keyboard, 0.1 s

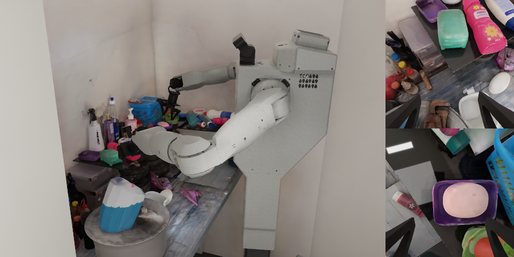R -154 716 2188, -27 96 -10, -61 -9 79, 88. L -298 685 1533, -45 66 60, 80 0 60, 71. Base. Camera 1077, 0 34 94, 100 0 0

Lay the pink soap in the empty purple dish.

R> a1 w4 e1
